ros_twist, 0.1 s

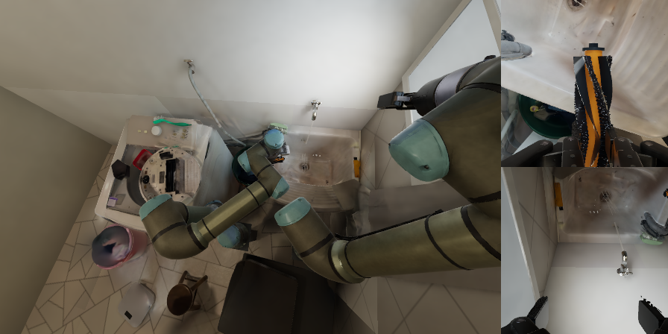R 405 -324 939, 53 -1 -85, 3 100 1, 87. L 410 47 458, 8 13 -99, -96 -26 -11, 26. Camera 51 -45 1375, 32 19 -93, 15 -98 -15

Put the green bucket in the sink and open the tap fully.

right_twist: {linear: {x: 0.000, y: 0.000, z: 0.000}, angular: {x: 0.00, y: 0.00, z: 0.00}}
right_gripper: {position: 0.087}
left_twist: {linear: {x: -0.079, y: 0.179, z: 0.118}, angular: {x: -0.03, y: -0.05, z: 0.50}}
left_gripper: {position: 0.000}
